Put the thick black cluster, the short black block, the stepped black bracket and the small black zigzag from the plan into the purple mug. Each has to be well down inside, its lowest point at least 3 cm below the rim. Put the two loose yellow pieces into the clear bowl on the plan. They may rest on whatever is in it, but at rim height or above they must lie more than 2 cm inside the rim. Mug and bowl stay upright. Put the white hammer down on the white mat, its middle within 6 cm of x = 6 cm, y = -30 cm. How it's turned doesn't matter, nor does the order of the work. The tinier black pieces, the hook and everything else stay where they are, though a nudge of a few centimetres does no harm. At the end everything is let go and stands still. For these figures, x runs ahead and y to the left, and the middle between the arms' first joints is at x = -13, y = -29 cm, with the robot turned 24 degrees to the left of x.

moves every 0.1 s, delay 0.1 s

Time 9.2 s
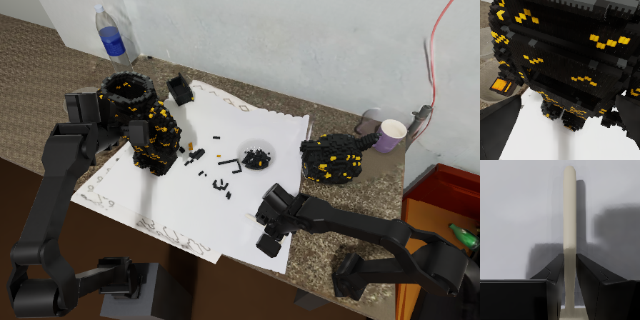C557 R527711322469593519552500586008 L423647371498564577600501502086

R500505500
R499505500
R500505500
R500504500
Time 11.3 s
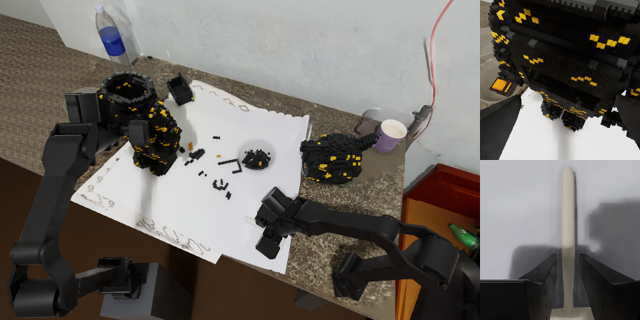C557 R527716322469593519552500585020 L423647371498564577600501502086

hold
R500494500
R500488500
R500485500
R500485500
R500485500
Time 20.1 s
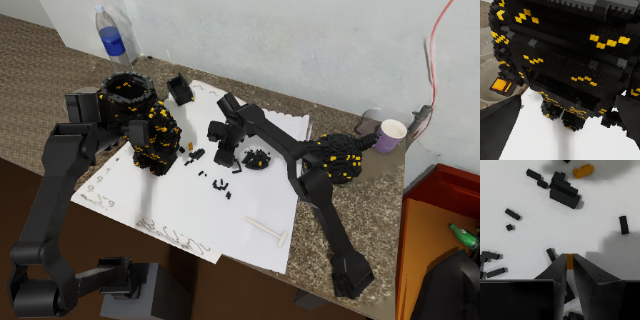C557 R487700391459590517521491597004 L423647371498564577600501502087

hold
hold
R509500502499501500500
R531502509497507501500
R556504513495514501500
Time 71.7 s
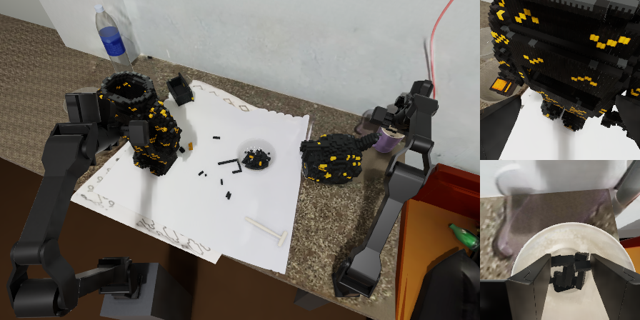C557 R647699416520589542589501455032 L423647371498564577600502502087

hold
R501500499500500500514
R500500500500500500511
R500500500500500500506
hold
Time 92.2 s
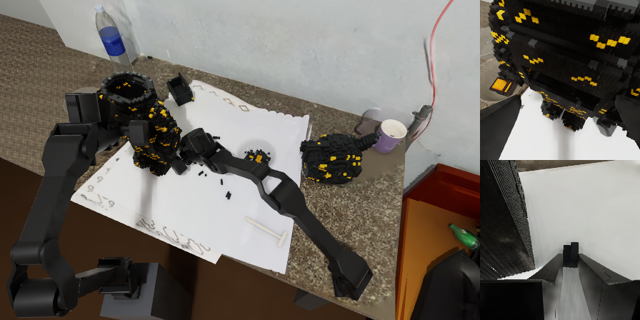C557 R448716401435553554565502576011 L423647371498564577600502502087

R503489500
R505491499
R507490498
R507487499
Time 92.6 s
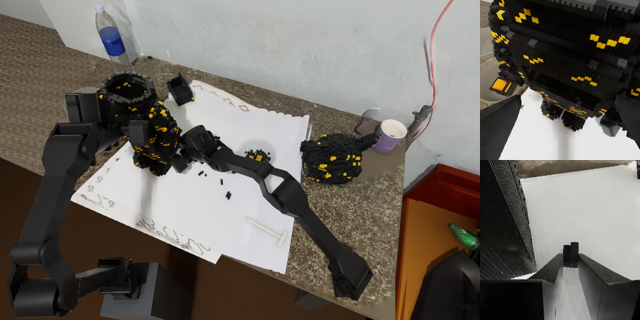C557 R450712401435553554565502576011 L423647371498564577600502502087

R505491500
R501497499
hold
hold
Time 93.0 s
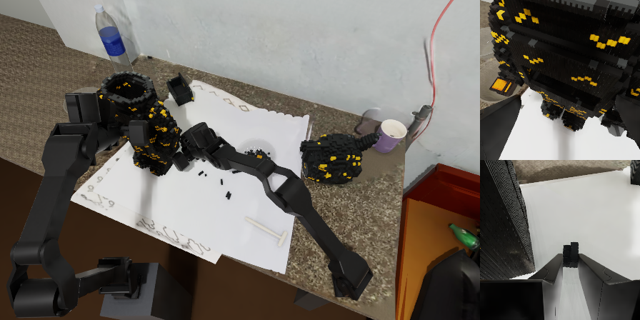C557 R451709401435553555565502576011 L423647371498564577600502502087

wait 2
R506499506499501500500
R521498520498505499500
R543495538497510498500
R568492554496515497500
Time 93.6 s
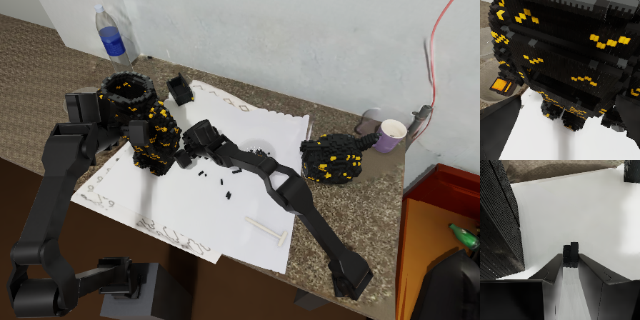C557 R456708405438555556568503573011 L423647371498564577600502502087

R591490565495519497500
R612488567493523497500
R631487563492526497500
R648485554491528497500
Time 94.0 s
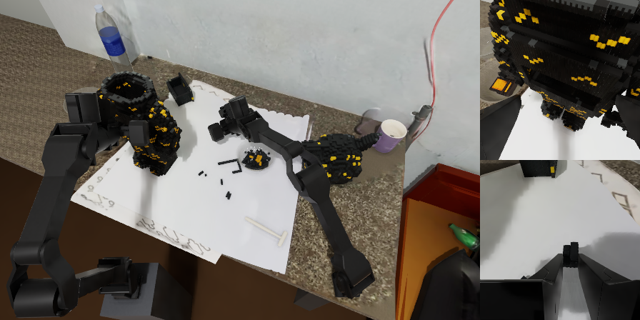C557 R495704431458562566586504551011 L423647371498564577600502502087

R660484540491529498500
R666483523490531499500
R666483504490531500500
R661483487490531501500
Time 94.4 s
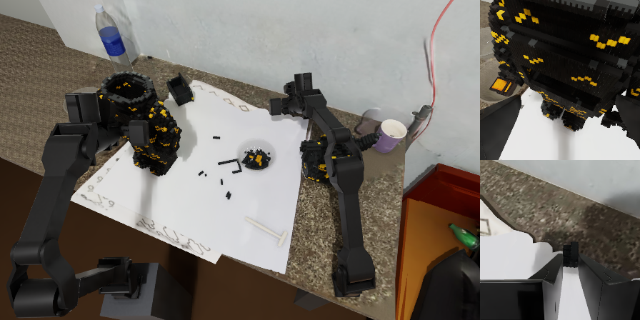C557 R559698445488572568599506511011 L423647371498564577600502502087

R651483471490529502500
R635484459491527502500
R617484452493525502500
R596487450494521503500
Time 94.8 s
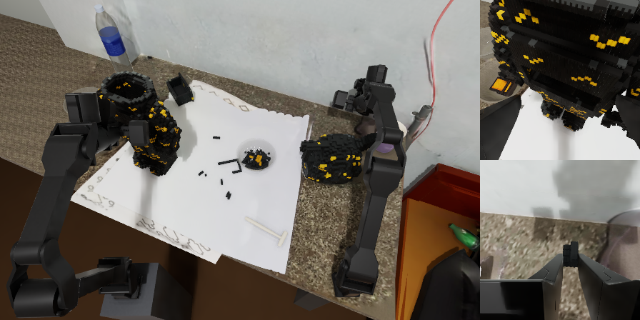C557 R618691433512580558595507471011 L423647371498564577600502502087

R574490455495517503500
R552491464496513502500
R529495478497508501500
R511498492499503501500
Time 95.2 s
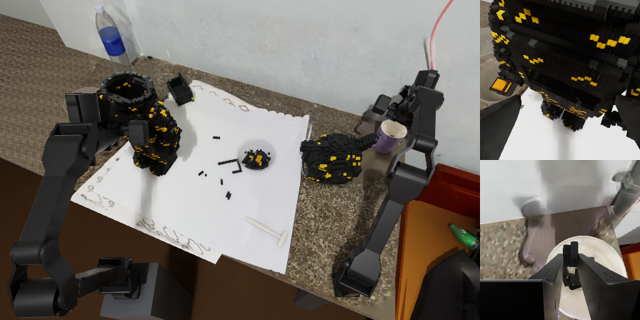C557 R646686417522584549586507449011 L423647371498564577600502502087

hold
hold
hold
hold
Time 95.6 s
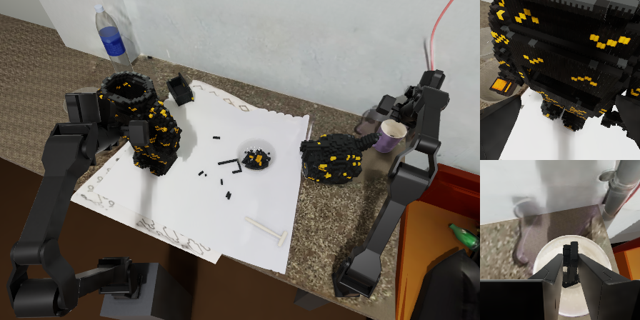C557 R647686415522585548585508448011 L423647371498564577600502502087

R500506500
R499512501499500501500
R499516500
R500512501498499501500
R500512501
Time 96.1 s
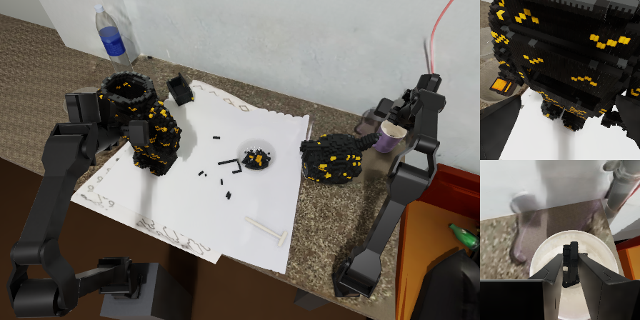C557 R647691415521586547585508448011 L423647371498564577600502502087

R500510501
R500509500499500500500
R501508500
R501506501499500501500
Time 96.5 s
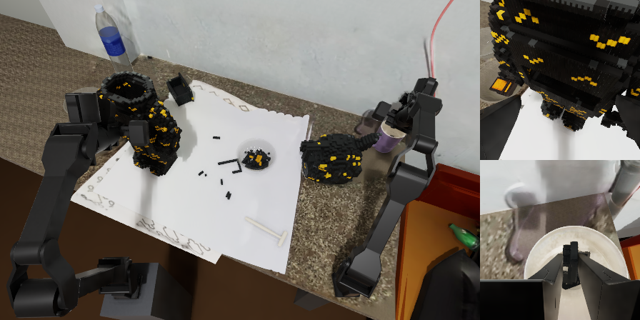C557 R647694416520587546585508448011 L423647371498564577600502502087

R500508500
R499507500
R500506501
R500505501499500500500
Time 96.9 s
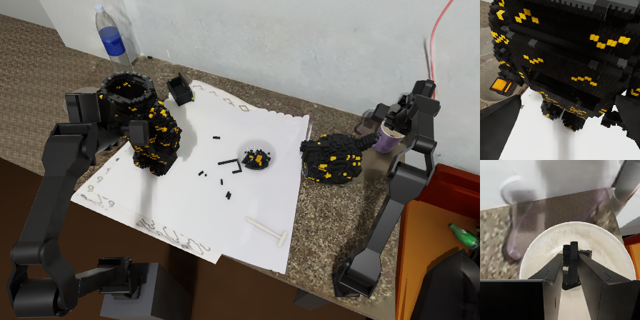C557 R647697416519587545585508448011 L423647371498564577600502502087

R500504501
R500504500
R500504500
R500505500499499501500
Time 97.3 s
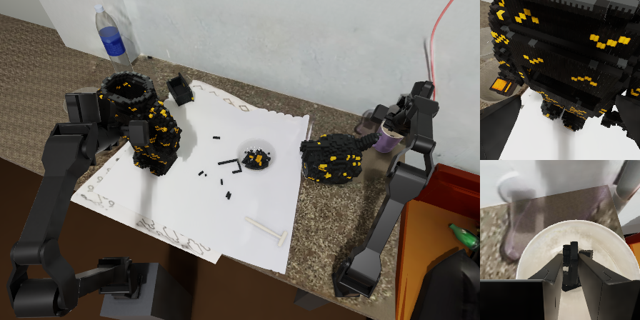C557 R647699416519588544585508448011 L423647371498564577600502502087

R500504500
R501504501
R500506501
R500505500
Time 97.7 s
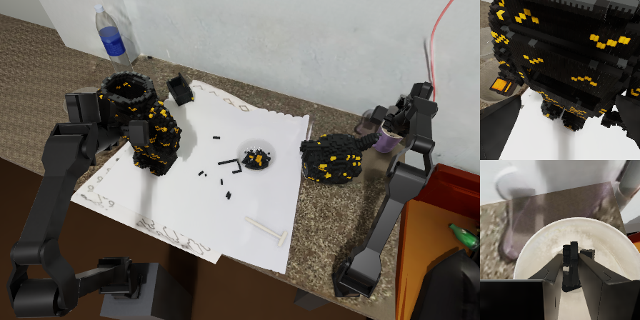C557 R646701416518588543585508449011 L423647371498564577600502502087

R500505500
R500504500
hold
hold
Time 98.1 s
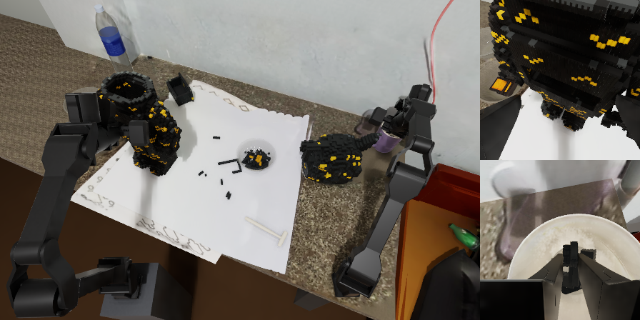C557 R646703416518588543585508448011 L423647371498564577600502502087

hold
hold
R500499501499500500514
R500500501499500500509
R500500500500500500505
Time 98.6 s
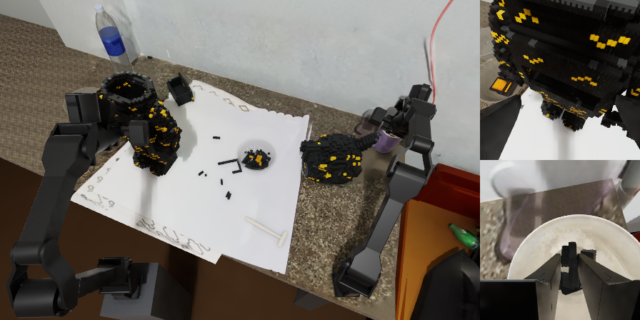C557 R647703416518588543585508449019 L423647371498564577600502502087

hold
hold
hold
hold
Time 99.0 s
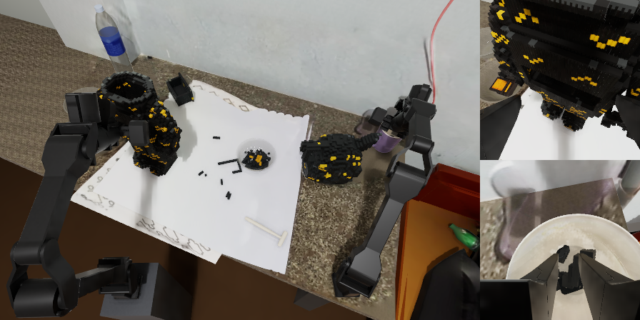C557 R647703416518588543585508449018 L423647371498564577600502502087

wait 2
R500494499
R500488499501501499500
R501484499
R500485499502500499500
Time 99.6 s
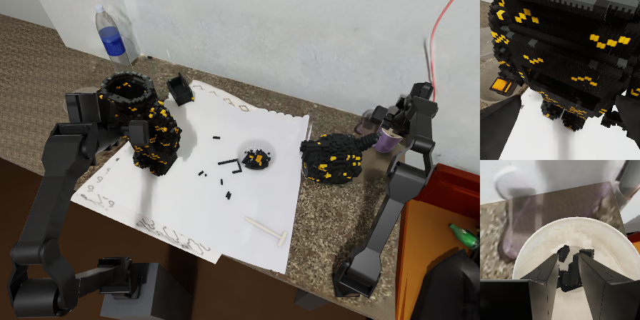C557 R647700416519588544585508448018 L423647371498564577600502502087

R500487499
R500488499502500499500
R500486500
R500485499502501499500
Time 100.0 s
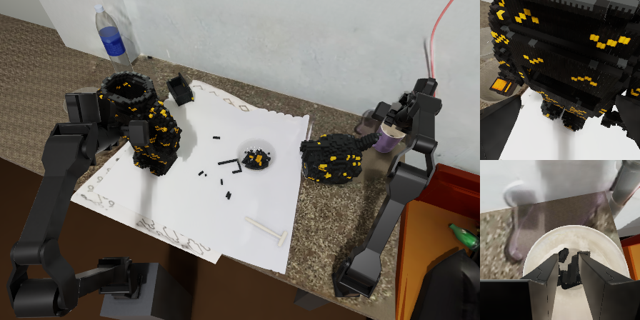C557 R647694416520587546585508448018 L423647371498564577600502502087

R499485499
R500487499501500499500
R499488496
R498487494
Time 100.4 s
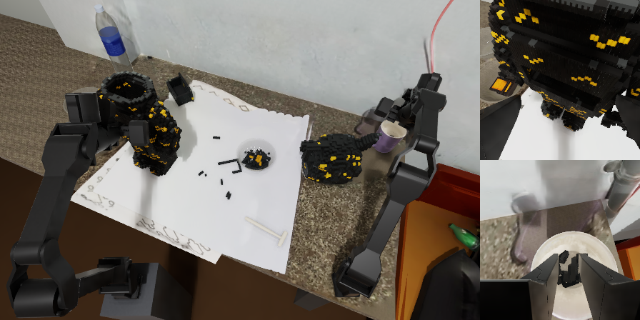C557 R647689415521586547585508448018 L423647371498564577600502502087

R496487493
R496487492
R496488492
R498493496
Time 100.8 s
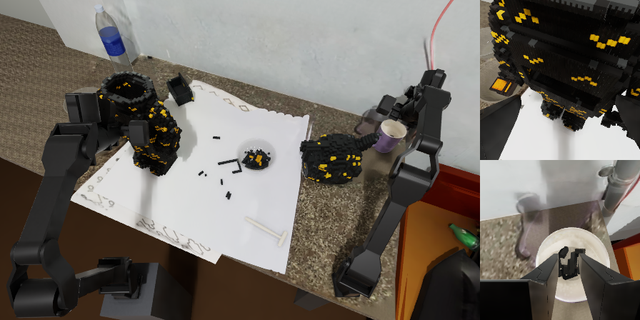C557 R645684413521586547585508448018 L423647371498564577600502502087

R500498499
hold
hold
hold
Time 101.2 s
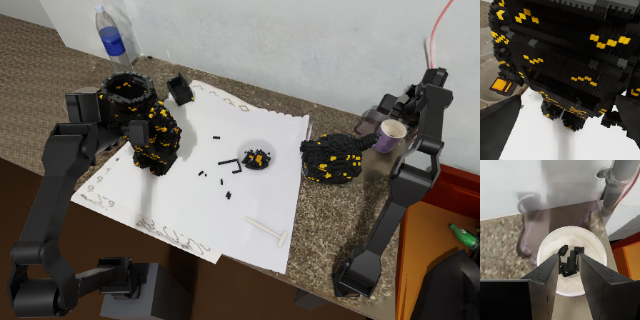C557 R645682412521585547585508448019 L423647371498564577600502502087

hold
hold
hold
hold
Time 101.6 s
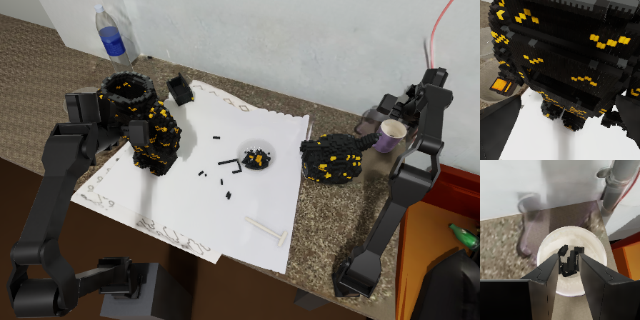C557 R645682412521585547585508448019 L423647371498564577600502502087

hold
hold
hold
hold
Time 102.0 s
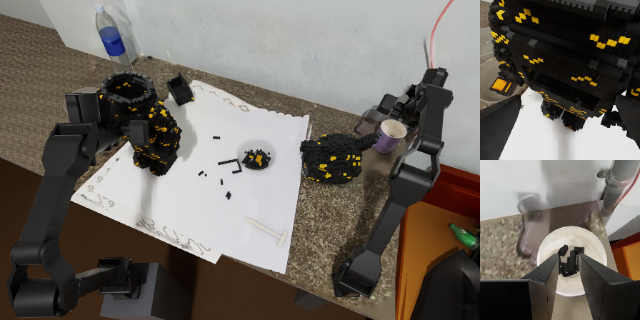C557 R645682412521585547585508448019 L423647371498564577600502502087

hold
hold
hold
hold
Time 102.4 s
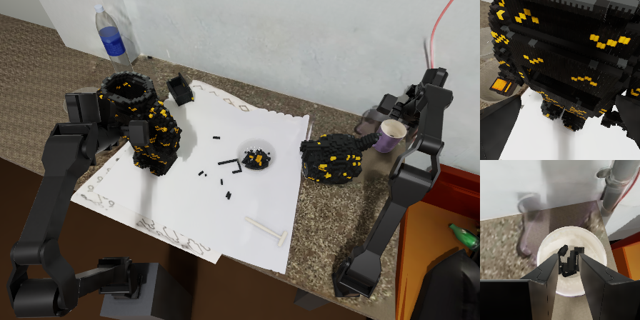C557 R645682412521585547585508448019 L423647371498564577600502502087

done
